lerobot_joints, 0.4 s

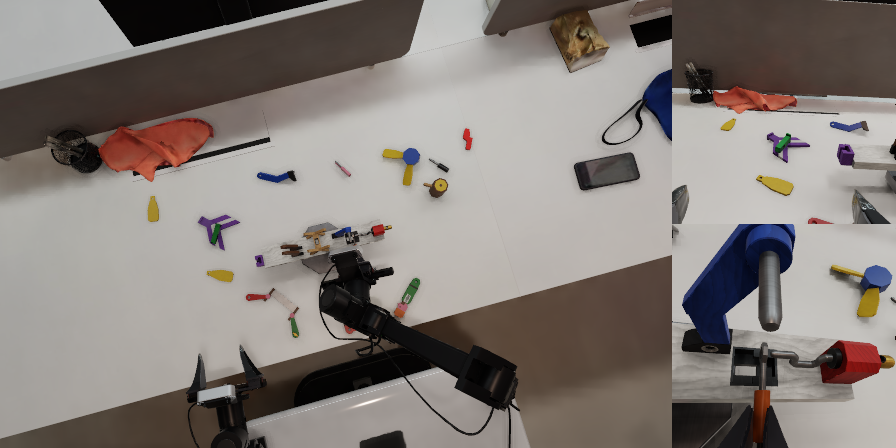R joints 48 111 73 -18 48 29, 394 -55 95, 79 -22 -57, -6 -96 27, 8. L joints -2 2 1 1 0 -3, 247 292 174, 100 -5 -2, -4 -100 5, 88. Camera 277 27 1353, 16 -4 -99, -26 -97 0
{"right_j1.pos": 47.6, "right_j2.pos": 110.6, "right_j3.pos": 72.6, "right_j4.pos": -17.7, "right_j5.pos": 48.1, "right_j6.pos": 28.8, "right_grip.pos": 9, "left_j1.pos": -2.5, "left_j2.pos": 1.8, "left_j3.pos": 1.4, "left_j4.pos": 1.0, "left_j5.pos": 0.3, "left_j6.pos": -2.5, "left_grip.pos": 100}

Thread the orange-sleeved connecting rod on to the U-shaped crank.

{"right_j1.pos": 47.4, "right_j2.pos": 110.0, "right_j3.pos": 72.2, "right_j4.pos": -17.6, "right_j5.pos": 47.9, "right_j6.pos": 28.1, "right_grip.pos": 0, "left_j1.pos": -2.5, "left_j2.pos": 1.8, "left_j3.pos": 1.4, "left_j4.pos": 1.0, "left_j5.pos": 0.3, "left_j6.pos": -2.5, "left_grip.pos": 100}
